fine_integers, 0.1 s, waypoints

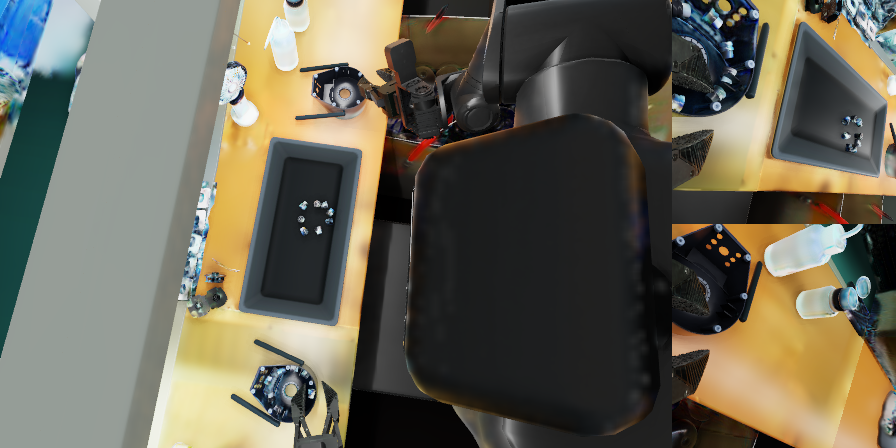R 174 -508 108, 44 -62 -64, -82 -58 0, 34. L 205 209 56, 21 -73 -65, -96 -28 0, 36. Camera 183 26 1014, 3 -19 -98, -99 -14 0
17438,-50786,10834,22571,-11736,10505,3386,20549,20879,5564,19736,-14778,9124,3614

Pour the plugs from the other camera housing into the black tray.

17481,-50798,10759,22619,-11605,10527,3518,20661,20658,5367,19806,-14703,9165,0
